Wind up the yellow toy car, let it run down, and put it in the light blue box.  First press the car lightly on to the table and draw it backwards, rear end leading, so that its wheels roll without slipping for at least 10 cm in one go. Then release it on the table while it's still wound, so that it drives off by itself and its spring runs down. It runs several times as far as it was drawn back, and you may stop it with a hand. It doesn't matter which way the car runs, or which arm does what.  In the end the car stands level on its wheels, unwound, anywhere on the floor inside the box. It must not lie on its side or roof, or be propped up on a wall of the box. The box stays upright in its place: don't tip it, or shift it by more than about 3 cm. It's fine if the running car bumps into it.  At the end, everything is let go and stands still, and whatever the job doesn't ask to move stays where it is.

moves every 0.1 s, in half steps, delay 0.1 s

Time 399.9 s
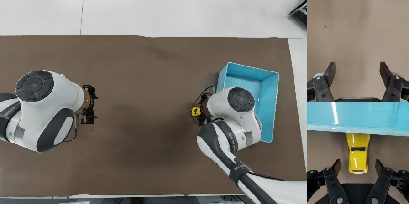C582 R560686266500600500486500401075e594559170 L442661267499600500497500600076e406555160

hold
hold
hold
hold
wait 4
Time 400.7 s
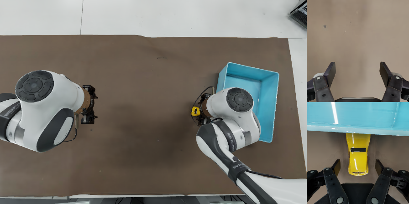C582 R560688266500600500485500401075e593559171 L442661267499600500497500600076e406555160

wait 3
R502498498500500500460
R502498498500500500460
R502496498500500500460
R502496500500498500460
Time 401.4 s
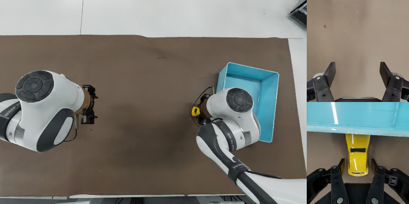C582 R560688266500600500485500401050e593559171 L442661267499600500497500600076e406555160

R500496500500498500460
R500496500500498500460
R500496500500498500460
hold
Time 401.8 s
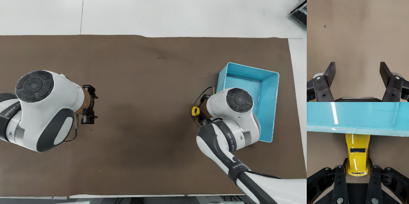C582 R560688266500600500485500401043e593559171 L442661267499600500497500600076e406555160

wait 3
R490484501
R480470501
R462438503
R446408506
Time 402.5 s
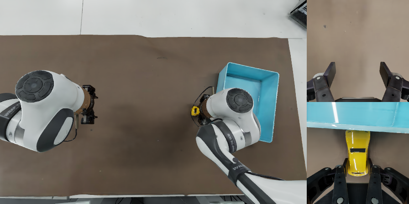C582 R558685266500600501486501401043e593558169 L442661267499600500497500600076e406555160

R449366507
R454336507
R470324504496504503490
R482322501496506503490
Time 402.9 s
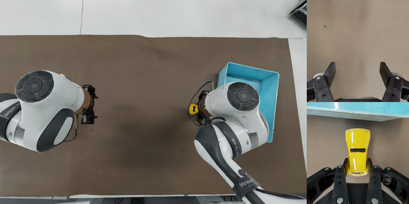C582 R553665267502600502488502401043e593555163 L442661267499600500497500600076e406555160

R486336498495506505490
R483352496495504507490
R488378500493504507490
R494398503493502507490
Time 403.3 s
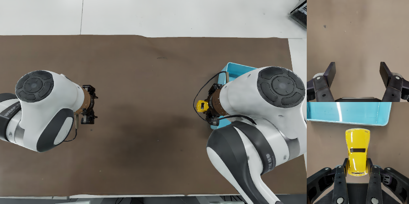C582 R554643267503600503487503401043e595553156 L442661267499600500497500600076e406555160

R521436509493502509490
R547466518493502509490
R588510524491500509490
R615540528491500509490
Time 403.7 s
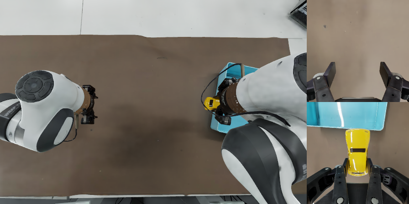C582 R561632269504600503485504401043e597552154 L442661267499600500497500600076e406555160

R634562529491500509490
R640576530493498511490
R636584535495498511490
R633586538497498510490
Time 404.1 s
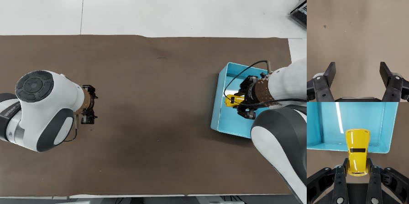C582 R585640273504600501485501401043e600552156 L442661267499600500497500600076e406555160

R612598534497500510490
R592608533497500510490
R552624527497498510490
R523636521497498510490
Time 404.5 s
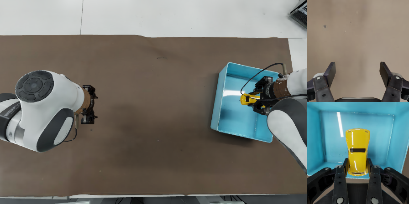C582 R602652276504600500485501401043e602553160 L442661267499600500497500600076e406555160

R498632516499498510490
R488624514499500510490
R488602512499500510490
R487586510499500508490
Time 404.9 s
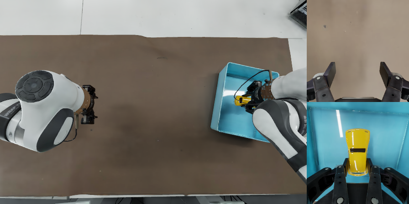C582 R605672277504600500486501401043e603557167 L442661267499600500497500600076e406555160

R489568510499500508490
R489558510499500508490
R489548510499500508490
R490542512499500508490
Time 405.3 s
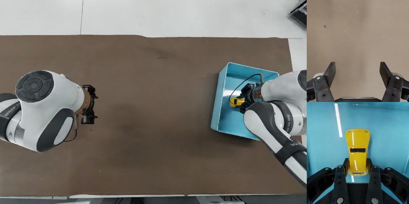C582 R604680277504600500486500401043e603558171 L442661267499600500497500600076e406555160

R490538512499500508490
R490534512499502508490
R491530509499502508490
R491528509501502508490
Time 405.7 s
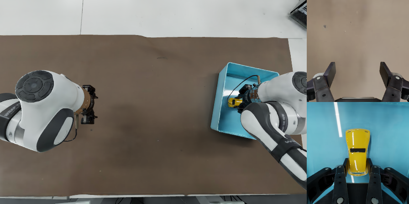C582 R604683277504600499486500401043e603559173 L442661267499600500497500600076e406555160

R491524509501502508490
R491520509499502508490
R491518509499502508490
R491516509499502508490
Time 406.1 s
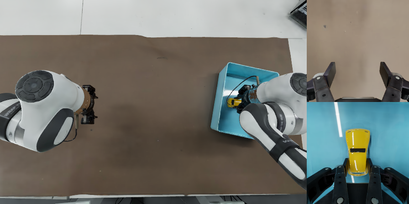C582 R604684277504600500486500401043e603560173 L442661267499600500497500600076e406555160

R491516509499502508490
R491516509499502508490
R491516509499502508490
R491516509499502508490
R493514511499500506490
R497510510
R499504510
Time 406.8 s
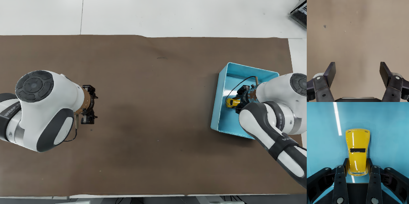C582 R603686277501600500485500401043e603560174 L442661267499600500497500600076e406555160

R497500510
R497498510
R497498510
R497498510
R497498510
R497500508
R499502504
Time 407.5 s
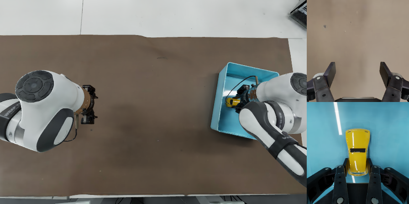C582 R603686278500600500486500401043e603561175 L442661267499600500497500600076e406555160

hold
hold
hold
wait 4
R500500498500500500523
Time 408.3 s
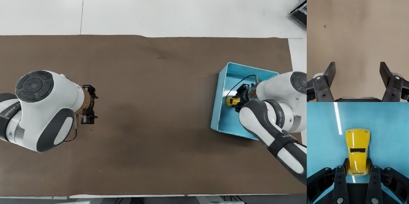C582 R603686278500600500486500401043e603561175 L442661267499600500497500600076e406555160

R500500498500500500523
R500486498500500500523
R500472498500500500517
R499444496
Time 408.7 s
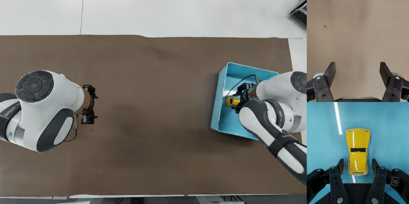C582 R603686279500600500486500401064e603561175 L442661267499600500497500600076e406555160

R499416494
R501390490
R500372486
R500374484
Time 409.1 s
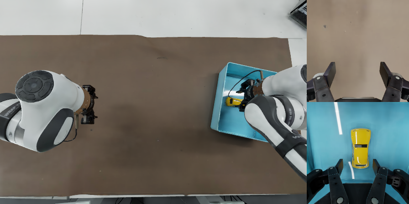C582 R603676280500600499486499401065e603559172 L442661267499600500497500600076e406555160

R499384482
R499406482
R500424484
R502446486
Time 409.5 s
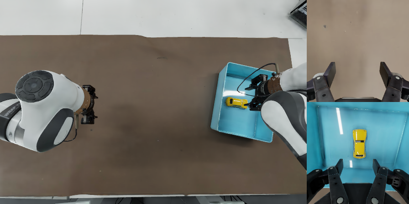C582 R603658280500600500486500401065e603556166 L442661267499600500497500600076e406555160

R502460488
R502474488
R502484488
R502490486
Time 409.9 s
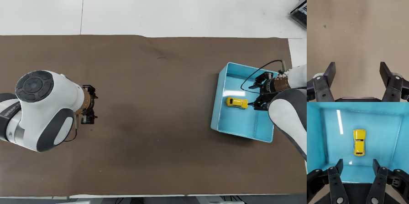C582 R603654280500600500486500401065e603555164 L442661267499600500497500600076e406555160

R502492486
R502492486
R502492486
R502492486
R502492486
R502494488
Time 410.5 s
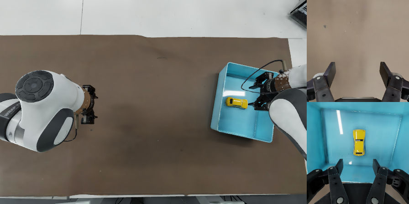C582 R603654279500600500486500401065e603555164 L442661267499600500497500600076e406555160

R503496490
R503500490
R503504490
R503504492
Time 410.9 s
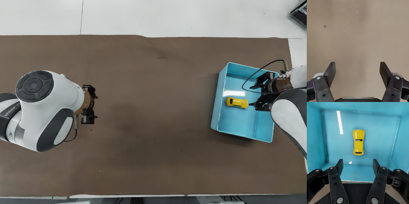C582 R603653279500600500486500401065e603555163 L442661267499600500497500600076e406555160

R503504492
R501504492
R503504492
R503504492
R503504492
R501504492
R503504492
R501504492
R501504492
R501504492
R501504492
R501502492
R501502494
R501500496
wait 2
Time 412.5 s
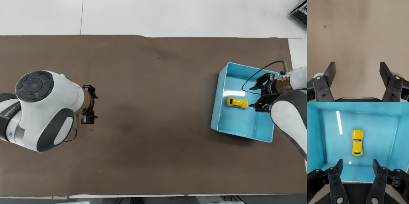C582 R603653278500600499486499401065e603555163 L442661267499600500497500600076e406555160

done
